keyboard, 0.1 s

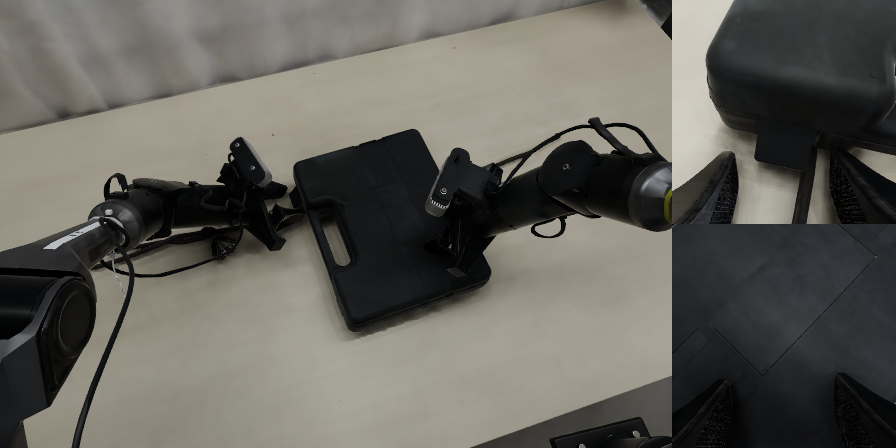R 149 582 299, -43 88 20, 41 -1 91, 55. L -77 633 369, 68 62 38, 54 -7 -84, 50. Camera 656, 0 89 47, 100 0 0

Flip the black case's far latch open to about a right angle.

R> a2 r8 w6 i2
